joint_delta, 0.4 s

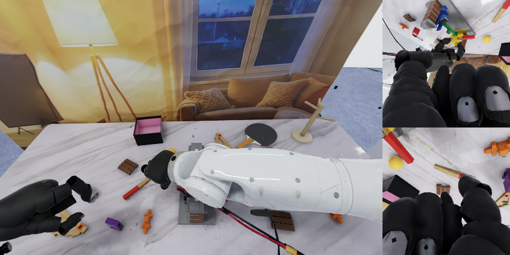R joints -21 -62 -7 -101 -28 16 19, 421 92 155, -1 14 -99, -87 -49 -6, 23, tips -55 -114 190, -44 -145 199, -50 -116 104, -25 -109 113, -14 -106 107. L joints 151 -41 -129 -130 13 -31 -10, 294 218 272, 2 -83 -56, 99 -7 14, 20, tips -18 123 206, -7 139 204, -23 116 122, -2 109 119, 11 106 112. Camera 164 -9 619, 72 1 -69, 0 -100 -2

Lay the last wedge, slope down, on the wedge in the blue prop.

R516356472644473434516503t501499500i500500500l500500500 L506497493497497499497503t500500500i500500500l500500500
